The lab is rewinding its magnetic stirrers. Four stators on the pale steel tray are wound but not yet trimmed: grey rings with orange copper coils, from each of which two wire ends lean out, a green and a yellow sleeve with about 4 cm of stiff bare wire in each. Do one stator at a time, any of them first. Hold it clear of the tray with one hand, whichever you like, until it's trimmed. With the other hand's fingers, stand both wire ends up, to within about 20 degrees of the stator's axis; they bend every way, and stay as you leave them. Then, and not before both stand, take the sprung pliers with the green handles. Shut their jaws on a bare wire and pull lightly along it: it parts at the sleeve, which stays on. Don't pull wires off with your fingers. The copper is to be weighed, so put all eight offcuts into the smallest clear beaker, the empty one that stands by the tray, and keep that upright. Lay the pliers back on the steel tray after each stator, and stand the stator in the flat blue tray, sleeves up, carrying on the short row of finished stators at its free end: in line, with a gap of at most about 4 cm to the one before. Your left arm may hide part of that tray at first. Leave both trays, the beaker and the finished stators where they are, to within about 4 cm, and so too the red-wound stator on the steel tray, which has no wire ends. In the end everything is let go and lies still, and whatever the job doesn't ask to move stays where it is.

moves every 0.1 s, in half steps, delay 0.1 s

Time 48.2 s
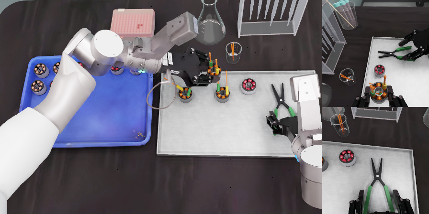C566 R547713336495570571600500506058e610651239 L510694355584555505506500400034e410647281

R500510500498500498479
R500502500500500500486
R502502500500500500493
R502500502500500500494
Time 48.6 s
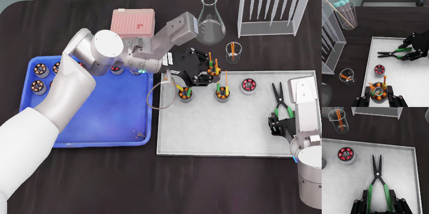C566 R547715336496571570600500506044e610651239 L510694355584555505506500400034e410647281

R502500500500500500494
R502502500500500500504
R502478500
R502456500
R490418503502494500500
R480396502504490500500
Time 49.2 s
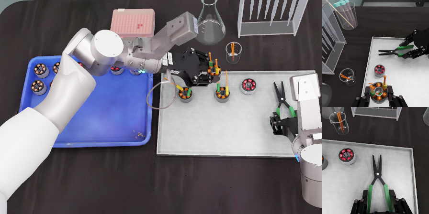C566 R547711335495572569600500507044e611650239 L510694355584555505506500400034e410647281

R460394499506478500500
R443408493504468500500
R437422491504464500500
R435428493504464500500
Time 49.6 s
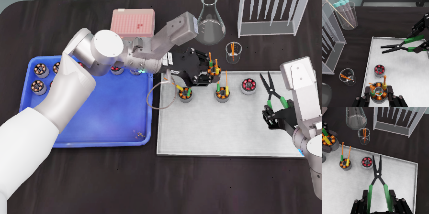C566 R538693333484572568597499524044e613644241 L510694355584555505506500400034e410647281

R435432493504464498500
R435430495506464500500
R446444498504472502500
R460456501504480500500
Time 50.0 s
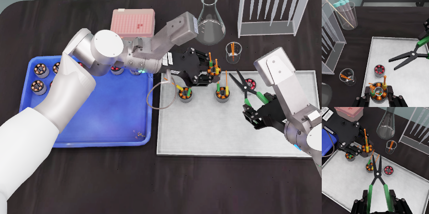C566 R526682331468571562588498548044e613641244 L510694355584555505506500400034e410647281

R478474502504490500500
R492486505
R496492502
R496494500
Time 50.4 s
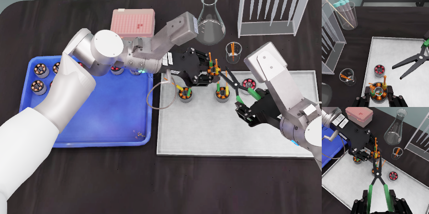C566 R523678331464571561584497554043e613640246 L510694355584555505506500400034e410647281

R496494500
R496494500
R498496502
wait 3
R493498511
R486496521
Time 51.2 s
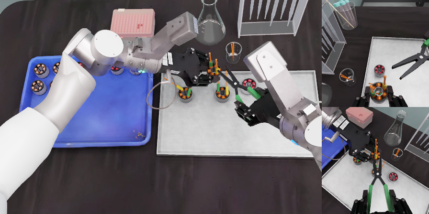C566 R522678331464570561584497554043e612640247 L510694355584555505506500400034e410647281

R484496527
R484498525
R491500515498500498490
R496502504e499490510
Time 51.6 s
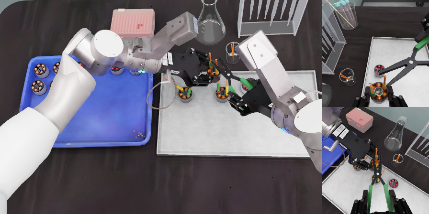C566 R519676336464570561584497554043e609642251 L510694355584555505506500400034e410647281

R500502502498500500460e502490504
R504502502500500500460
R504504500500500500468
R502504498498500500471
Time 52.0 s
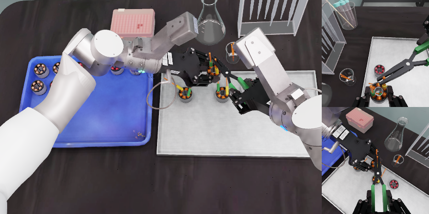C566 R519676337464570561584497554029e609641253 L510694355584555505506500400034e410647281

R502504498498500500471
R502502500500500500471
R500488500
R500474500
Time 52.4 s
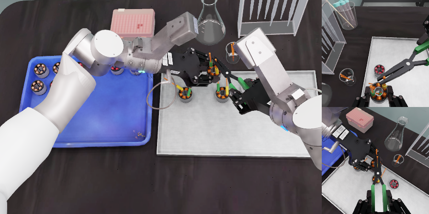C566 R519676336464571561584497554029e609640253 L510694355584555505506500400034e410647281

R498464502
R496458504
R499462512e501472516
R501468518500500500490e501466518
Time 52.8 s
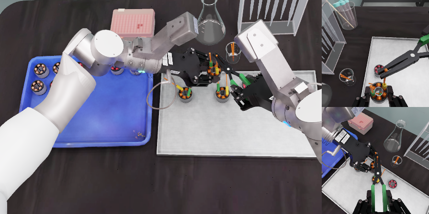C566 R519671336464571560584497554029e609639254 L510694355584555505506500400034e410647281

R519494541498500498490
R529518556496500496490
R523524542
R517524541
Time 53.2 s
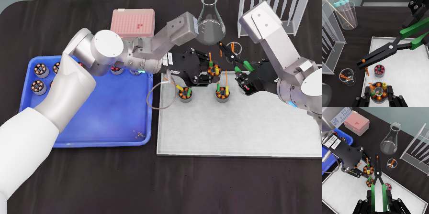C566 R522671344464573558584498554029e609635257 L510694355584555505506500400034e410647281

R522530550496500498490e495482516
R529536560494502498490e492478523
R522514544
R517518535498500498490
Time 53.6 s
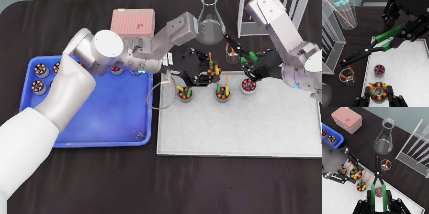C566 R527678353465575556584499554029e607633260 L510694355584555505506500400034e410647281

R513528535496500498490
R517530537494502498490
R512522529
R510516525498500498490e493484515
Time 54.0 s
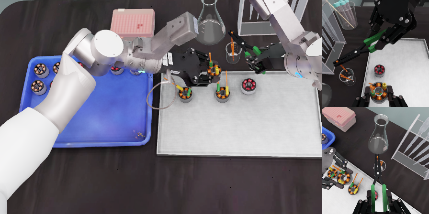C566 R530683359466577554584500554029e605633262 L510694355584555505506500400034e410647281

R505516516e493484515
R501512510498500498490
R500512504
R498512504498500498490
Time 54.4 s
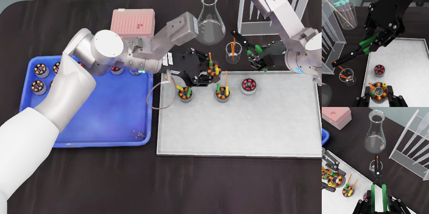C566 R531687362467579552584500554029e604631264 L510694355584555505506500400034e410647281

R500514504
R498516504498500498490
R500514504
R498508500e498490506
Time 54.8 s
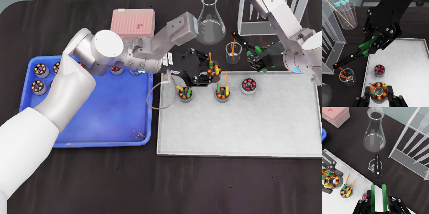C566 R531689362468579551584500554029e603631265 L510694355584555505506500400034e410647281

Re500488504
R502496504
R502494504
hold
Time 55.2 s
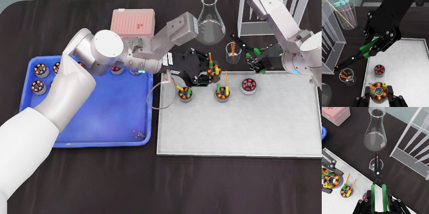C566 R531690362468580551584500554029e603630266 L510694355584555505506500400034e410647281

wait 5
R500520500
R502542500502500504490
R504558496502498504490
R505562492502500502490
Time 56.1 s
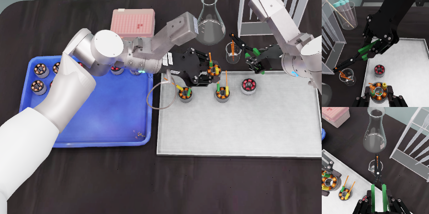C566 R531694363466578553584500554029e603631265 L510694355584555505506500400034e410647281

R504538496502500500514
R504518496500500500508
R502504500500500500506
hold
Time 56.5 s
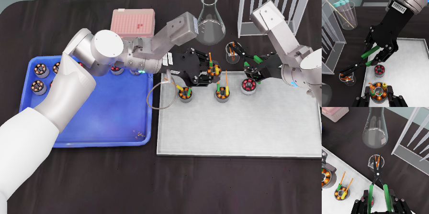C566 R531700363465577554584500554041e603634264 L510694355584555505506500400034e410647281

hold
hold
R500480496500500500506
R498456496
R486434475506500502500
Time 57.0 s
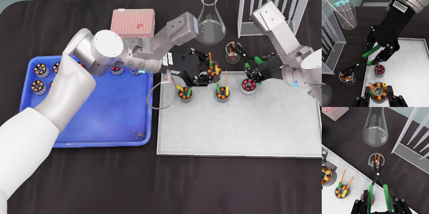C566 R531699362466578553584500554041e604633263 L510694355584555505506500400034e410647281

R478428452510500503500
R471446434510498503500
R473464434510498501500
R473472434508498503500
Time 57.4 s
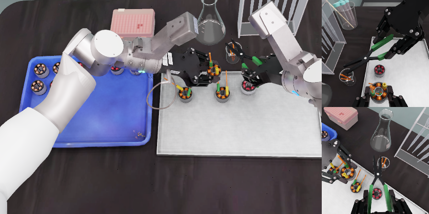C566 R527686353465573558584498554041e609631258 L510694355584555505506500400034e410647281

R482482455
R483482457506500502500e510512479
R478474448508500501500e510512475
R476480448506498502500
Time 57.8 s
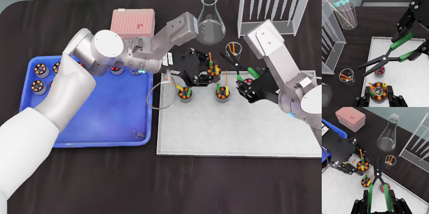C566 R523681343464570562584496554041e611632254 L510694355584555505506500400034e410647281

R476484476
R469482494502500502500
R469486509
R475490518
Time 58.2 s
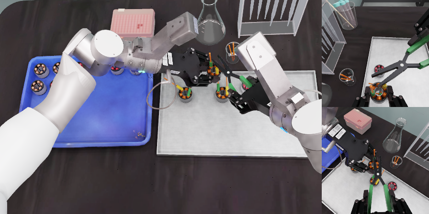C566 R518678338463568563584495554041e611634254 L510694355584555505506500400034e410647281

R489496515500500500490
R495496506
R498496502
R500496502502500500462
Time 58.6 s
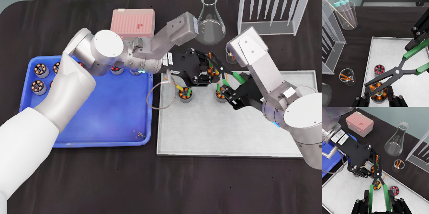C566 R516678340463568563584495554038e609634256 L510694355584555505506500400034e410647281

R500496502502500500462
R500498500500500500469
R500498500500500500471
R500498500500500500471
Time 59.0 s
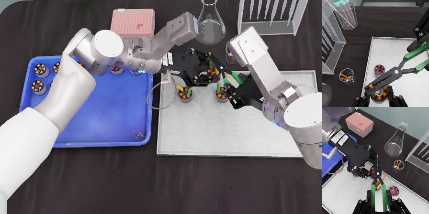C566 R516678341463568564584495554029e609634256 L510694355584555505506500400034e410647281

R500500500500500500471
R498486500
R498472500
R496462502
R496460502
R500466506
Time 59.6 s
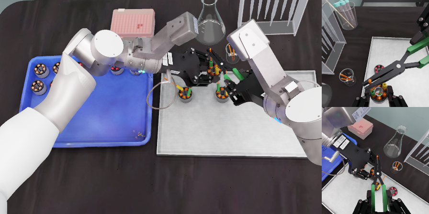C566 R516673340463568563584495554029e609633257 L510694355584555505506500400034e410647281

R505472514
R521500530496500500490
R534526547494500498490
R529524536
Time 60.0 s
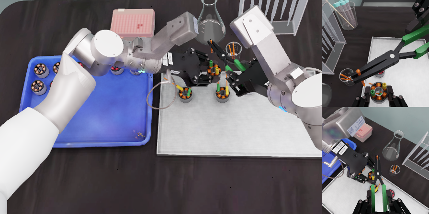C566 R518670344462569562583496555029e609631258 L510694355584555505506500400034e410647281

R527528534496502498490
R529534542494500500490
R540540553492502499490
R525524532
